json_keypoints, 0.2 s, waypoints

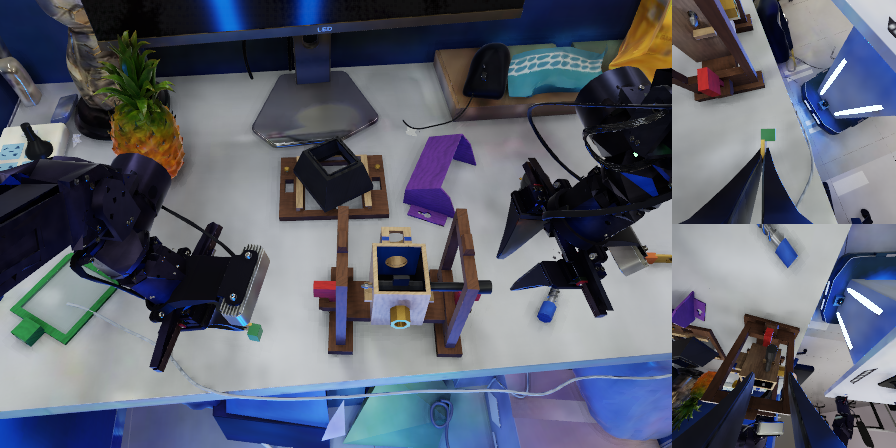R 315 -267 135, 12 38 -92, -99 5 -11, 36. L 364 30 63, -21 -54 -81, -89 46 -7, 4. Camera 71 -12 607, 59 -15 -80, -25 -97 0
{"right": {"points": [300.1, -313.2, 245.2, 342.4, -268.8, 138.4, 287.0, -265.9, 132.3]}, "left": {"points": [389.4, 95.1, 160.1, 353.2, 35.4, 61.8, 374.2, 24.6, 63.5]}}

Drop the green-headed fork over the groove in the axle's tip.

{"right": {"points": [295.2, -314.1, 250.1, 338.3, -263.6, 146.3, 283.3, -267.3, 136.7]}, "left": {"points": [396.7, 101.6, 191.6, 370.5, 29.3, 99.0, 388.7, 21.5, 102.0]}}
